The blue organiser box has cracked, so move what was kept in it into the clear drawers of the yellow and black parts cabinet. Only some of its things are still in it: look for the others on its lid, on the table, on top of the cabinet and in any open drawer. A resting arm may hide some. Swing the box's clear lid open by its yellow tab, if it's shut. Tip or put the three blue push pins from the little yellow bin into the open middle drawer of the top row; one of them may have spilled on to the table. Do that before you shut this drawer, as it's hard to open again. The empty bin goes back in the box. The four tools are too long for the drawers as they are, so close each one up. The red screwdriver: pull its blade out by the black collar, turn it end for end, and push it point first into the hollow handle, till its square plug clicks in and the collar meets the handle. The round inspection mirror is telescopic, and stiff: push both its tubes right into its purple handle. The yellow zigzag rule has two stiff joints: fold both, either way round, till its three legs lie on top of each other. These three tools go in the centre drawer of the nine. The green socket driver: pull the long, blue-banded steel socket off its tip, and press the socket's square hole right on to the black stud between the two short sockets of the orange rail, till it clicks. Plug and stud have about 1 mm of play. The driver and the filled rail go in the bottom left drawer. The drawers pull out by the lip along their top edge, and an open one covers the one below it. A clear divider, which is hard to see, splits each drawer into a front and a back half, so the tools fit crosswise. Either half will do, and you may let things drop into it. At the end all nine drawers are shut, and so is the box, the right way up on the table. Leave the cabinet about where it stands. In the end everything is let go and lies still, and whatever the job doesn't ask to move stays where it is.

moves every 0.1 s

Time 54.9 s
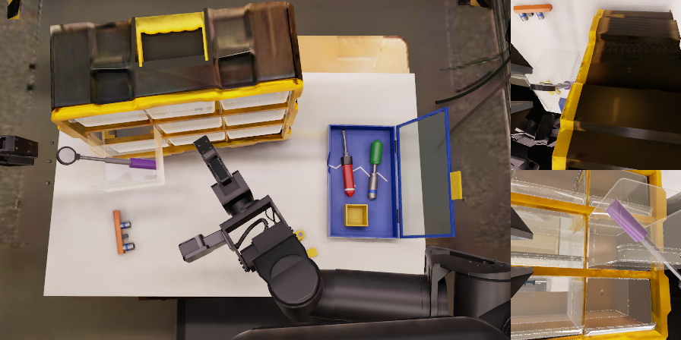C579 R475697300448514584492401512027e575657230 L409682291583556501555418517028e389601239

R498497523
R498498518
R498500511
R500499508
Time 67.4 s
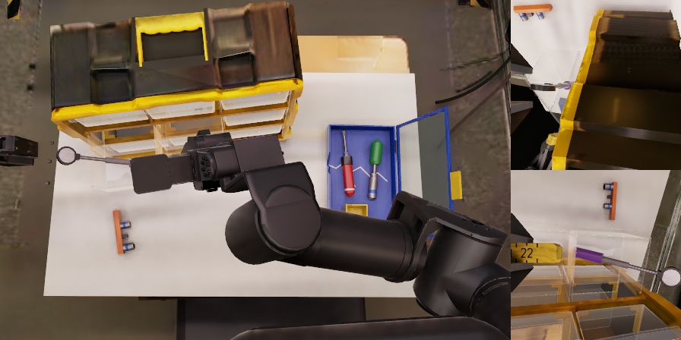C579 R471687290457588519487474596018e564651244 L409682291583556501555418517028e389601239

R495503505
R497500501
R498499499
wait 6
R500504501500500501490
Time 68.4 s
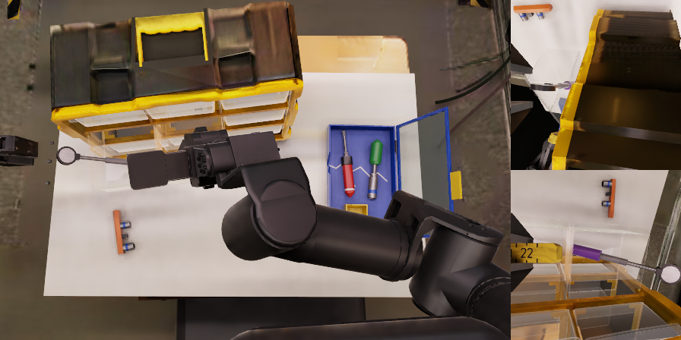C579 R470687290457588519487474596018e562651244 L409682291583556501555418517028e389601239

R500508502
R500517504
R500524506
R501523505e504499502
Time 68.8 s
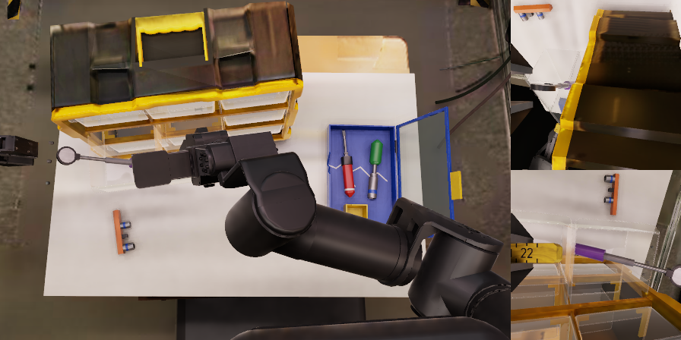C579 R469694292456588518488474596018e563652242 L409682291583556501555418517028e389601239

R500519504e505498506
R503512506
R502508503
R501504502
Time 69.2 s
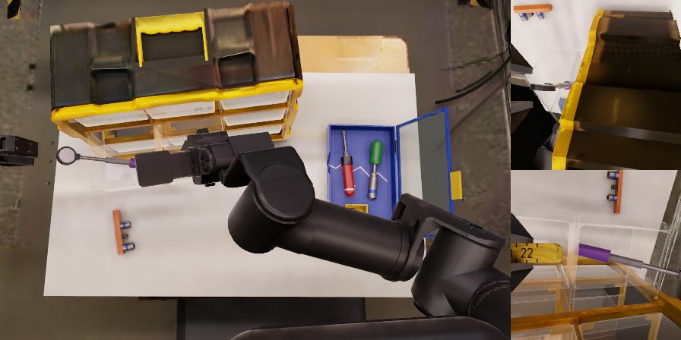C579 R470699293456588519488474596018e563652243 L409682291583556501555418517028e389601239

R501502501
hold
hold
R501500500499500501514
R501500500499500501511
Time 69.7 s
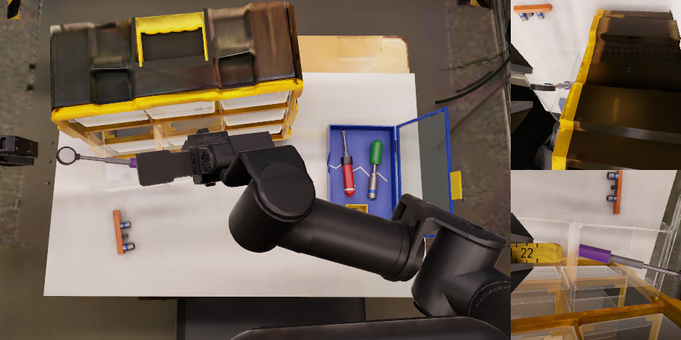C579 R470699293456588518488474596022e563652243 L409682291583556501555418517028e389601239

R501500501500500500509
hold
hold
hold
